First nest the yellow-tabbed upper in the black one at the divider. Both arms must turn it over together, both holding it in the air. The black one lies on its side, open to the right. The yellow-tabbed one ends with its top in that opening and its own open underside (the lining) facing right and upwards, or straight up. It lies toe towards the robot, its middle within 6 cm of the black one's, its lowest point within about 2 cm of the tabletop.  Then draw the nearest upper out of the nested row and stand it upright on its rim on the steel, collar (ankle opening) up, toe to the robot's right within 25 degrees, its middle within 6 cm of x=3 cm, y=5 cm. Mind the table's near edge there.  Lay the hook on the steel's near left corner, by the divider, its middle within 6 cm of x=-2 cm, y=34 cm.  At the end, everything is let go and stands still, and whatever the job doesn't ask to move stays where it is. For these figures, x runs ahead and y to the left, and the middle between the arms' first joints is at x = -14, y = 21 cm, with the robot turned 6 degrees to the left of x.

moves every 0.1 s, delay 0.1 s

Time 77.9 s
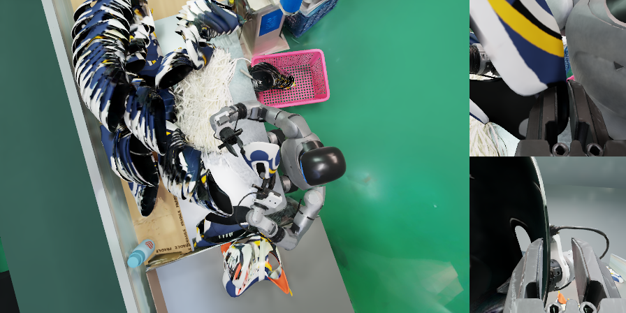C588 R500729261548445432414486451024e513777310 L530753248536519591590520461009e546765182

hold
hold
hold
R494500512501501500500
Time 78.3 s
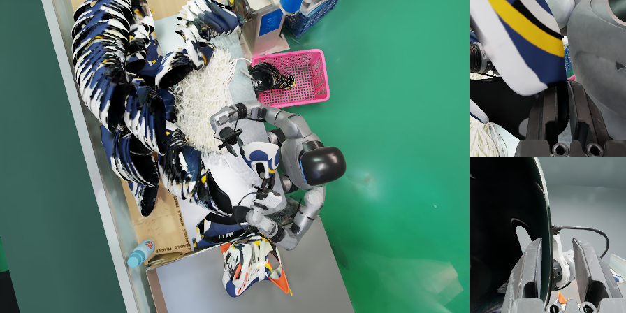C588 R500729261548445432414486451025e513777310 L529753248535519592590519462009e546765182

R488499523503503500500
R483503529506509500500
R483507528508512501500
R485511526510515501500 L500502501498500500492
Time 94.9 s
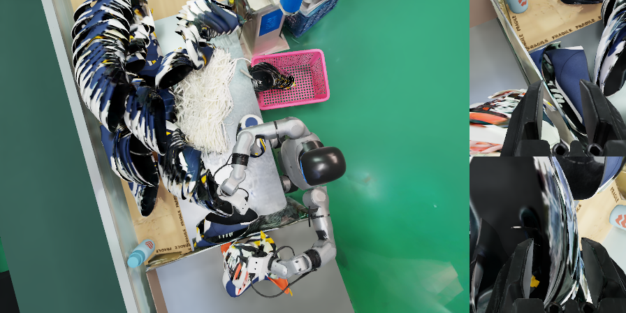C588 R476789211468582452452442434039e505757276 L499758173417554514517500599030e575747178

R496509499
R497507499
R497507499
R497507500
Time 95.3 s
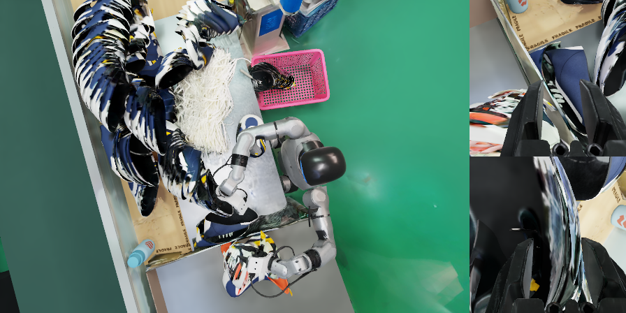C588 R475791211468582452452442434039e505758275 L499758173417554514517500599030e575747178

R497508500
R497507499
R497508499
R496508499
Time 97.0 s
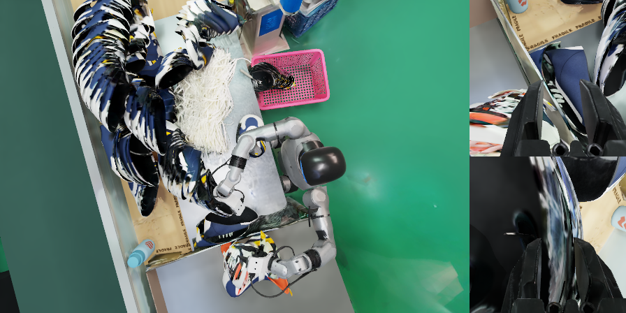C588 R472794209467580451453440435018e506760273 L499758173417554514517500599030e575747178

R502506505503500498489
R502506505503501498489
R501505504502501498489
R501505504
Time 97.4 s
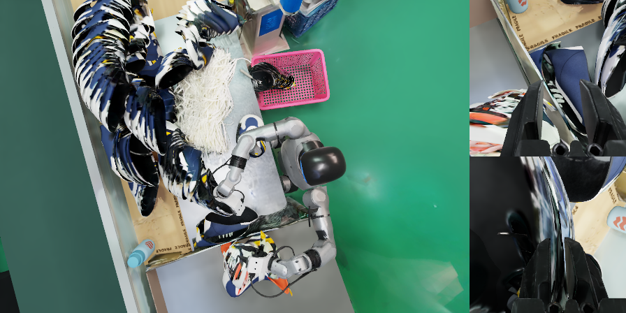C588 R472793209466580450454440435011e506760273 L499758173417554514517500599030e575747178

R501505504
R501505504
R500505503
R500505503
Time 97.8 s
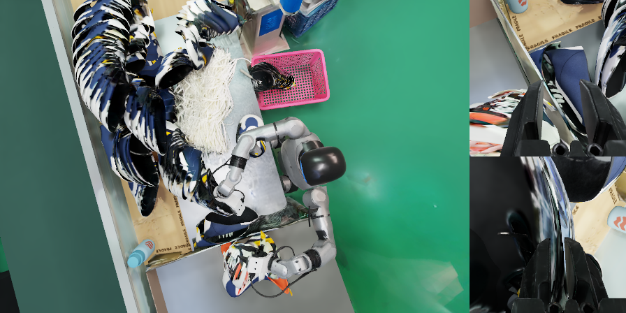C588 R472793209466580450454440435011e506760273 L499758173417554514517500599030e575747178

R500505503
R501505503
R501504503
R504504505501499499490
R507504507
R509504507501498499490
R509504507500498500490
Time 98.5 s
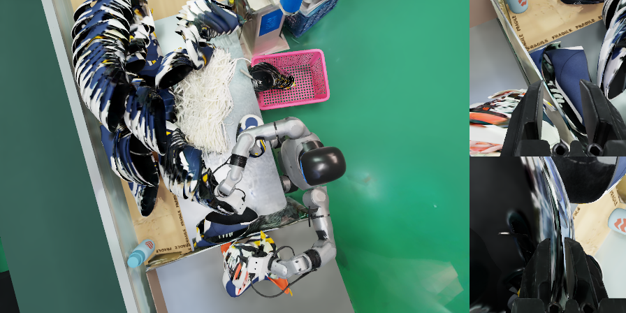C588 R473794210467580450455440434011e505760275 L499758173417554514517500599030e575747178

R509503507
R509503507500498501490
R507499505498498501490
R506495504497498502490
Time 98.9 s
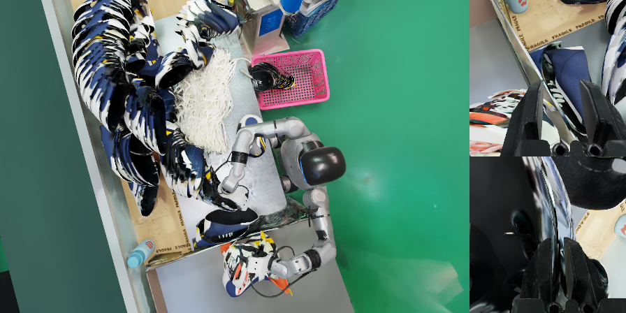C588 R477796213470581450457442431010e504761279 L499758173417554514517500599030e575747178

R506495504497498502490
R506495504497498503490
R507495504497498503490
R506495503497498502490
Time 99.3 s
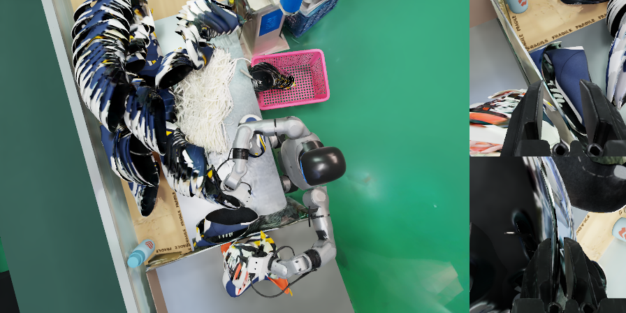C588 R480796215470580448460440430010e504762282 L499758173417554514517500599030e575747178

R507496503497498502490
R507496504497498502490
R507496503497497502490
R508496503497497502490
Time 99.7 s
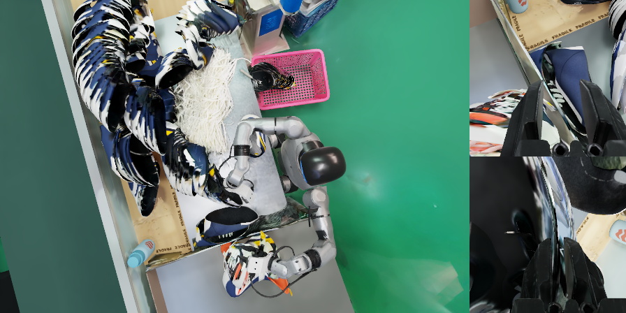C588 R483796217470579446463439430010e504763286 L499758173417554514517500599030e575747178

R509497504497497502490
R509497504497497502490
R509498503498497502490
R510498504498496501490
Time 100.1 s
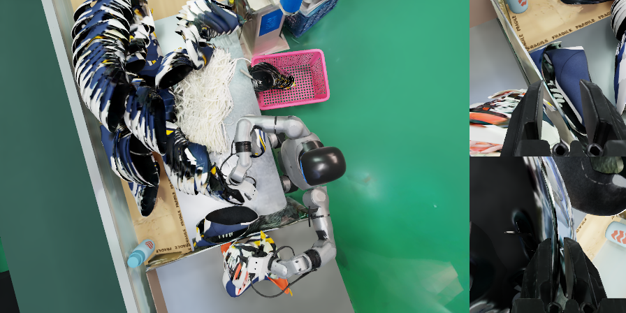C588 R485795219470577444466437431010e504764289 L499758173417554514517500599030e575747178

R510499504498496501490
R511499504498496501491
R511500504498496501491
R512500503498496501491
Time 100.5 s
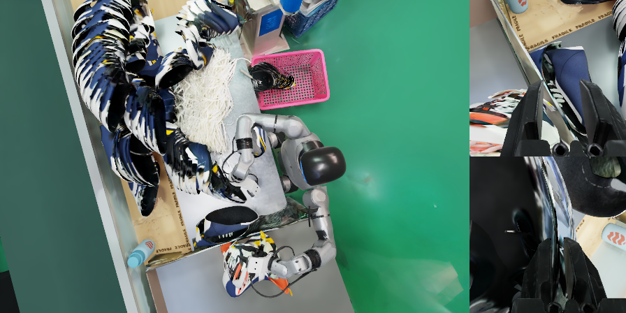C588 R488795221470576442469435431010e504764292 L499758173417554514517500599030e575747178

R512501504499496500491
R513501504499496500491
R513502504499495500491
R511502502499496499491
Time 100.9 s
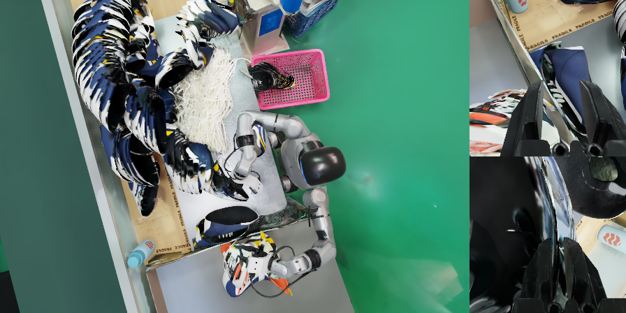C588 R490794223470574440473433431010e504764295 L499758173417554514517500599030e575747178

R510503502500496499491
R511503502500497499491
R512503503499496499491
R512503503499496499491
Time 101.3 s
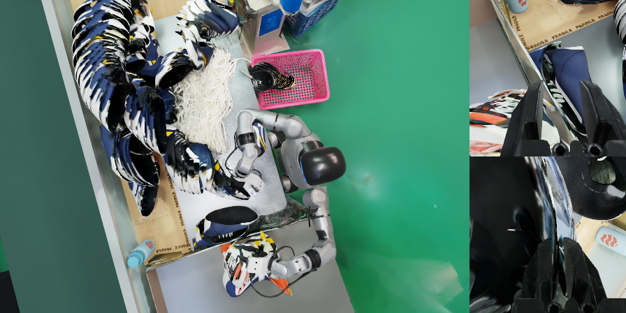C588 R491794224470573439475432431010e505765297 L499758173417554514517500599030e575747178

R511504502500496499491
R509504501501497498491
R508504500501498498491
R507504500
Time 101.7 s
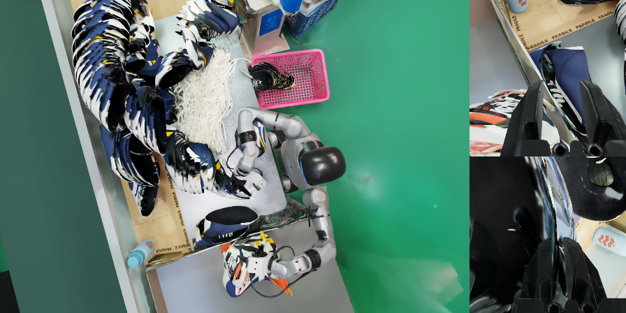C588 R492794225471572437476431432010e505765298 L499758173417554514517500599030e575747178

R507504500501498498491
R507504499501498498491
R507504499501498498491
R507504499501497498491
R507504499501497498491
R508504502501498498491
R509504504501498498491
R511504506501498498491
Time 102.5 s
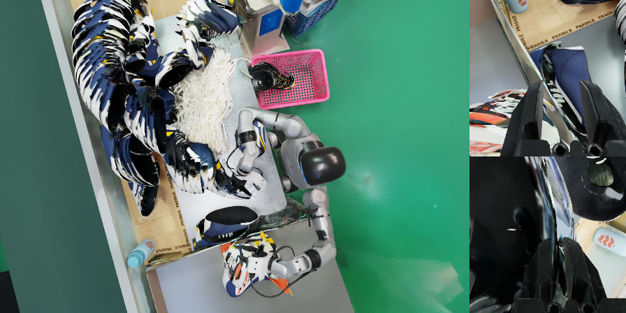C588 R493794225471572437477431431010e505765298 L499758173417554514517500599030e575747178

R510504506
R508504505
R506504503
R503504499503500497491
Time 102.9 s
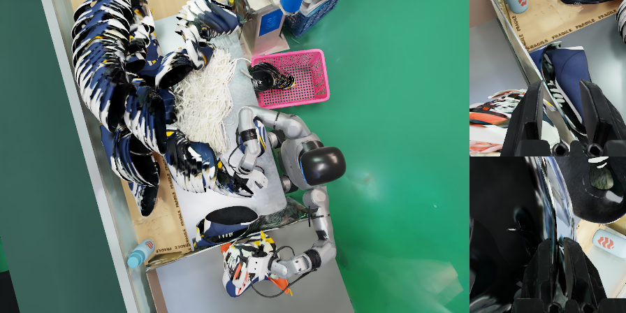C588 R495794227471572437478431431010e505765300 L499758173417554514517500599030e575747178

R500504496506500497491
R497504494507501496491
R496504494507501497491
R495502494507501497491
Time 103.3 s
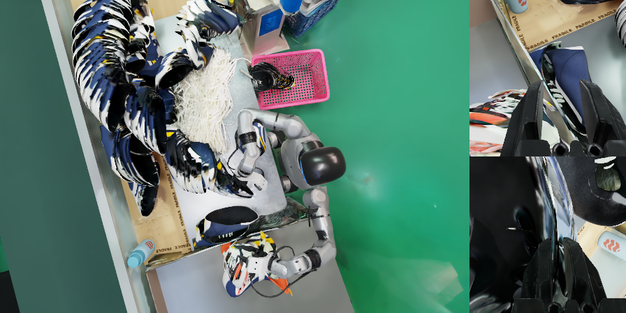C588 R494794225473577442476436427010e505764296 L499758173417554514517500599030e575747178

R495501493507501498491
R496500495504501498523
R496498497501501499523
R497496497498501501517
